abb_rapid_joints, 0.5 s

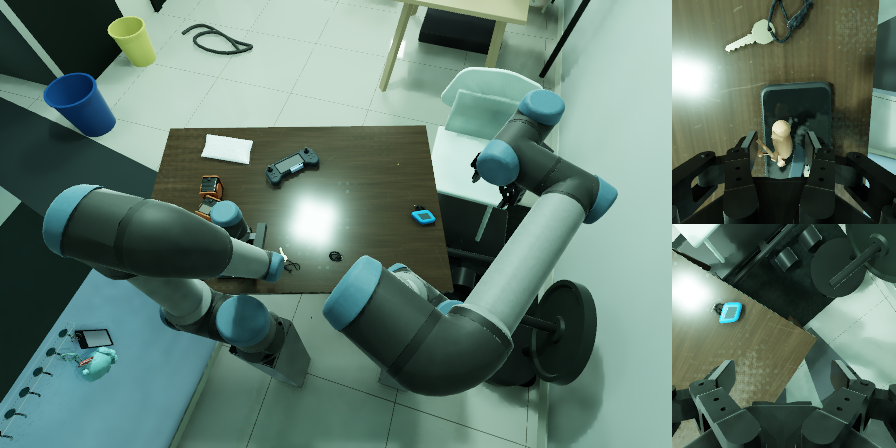R joints -203 -116 115 -90 -91 17, 320 -351 399, 0 -2 -100, -83 -55 1, 85. L joints -177 -87 159 -162 -90 78, 267 333 65, 0 0 -100, -100 2 0, 43. Camera -196 17 1172, 47 2 -88, 3 -100 -1
T_ROB_R: MoveAbsJ [-203.5,-115.6,115.5,-90.1,-91.0,17.1], vmax, fine, tool0;
T_ROB_R: g_MoveTo 84.9;
T_ROB_L: MoveAbsJ [-176.8,-87.2,159.1,-161.9,-89.8,78.3], vmax, fine, tool0;
T_ROB_L: g_MoveTo 42.8;

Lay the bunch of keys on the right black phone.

T_ROB_L: MoveAbsJ [-173.9,-75.9,160.0,-174.3,-89.9,81.2], vmax, fine, tool0;
T_ROB_L: g_MoveTo 24.2;
